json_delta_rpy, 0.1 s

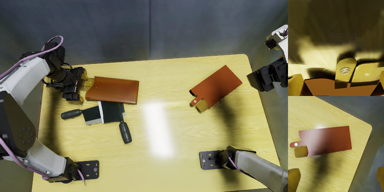R 269 -350 299, 46 0 -89, 40 -89 21, 93. L 349 279 30, -4 -23 -97, 99 -14 -1, 91. Camera 94 17 697, 28 -2 -96, -7 -100 0

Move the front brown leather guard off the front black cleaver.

{"right": {"grip": 1.00}, "left": {"position": {"x": 4.7, "y": 2.2, "z": 2.5}, "rotation": {"roll": -1.5, "pitch": 0.4, "yaw": 0.8}, "grip": 1.00}}
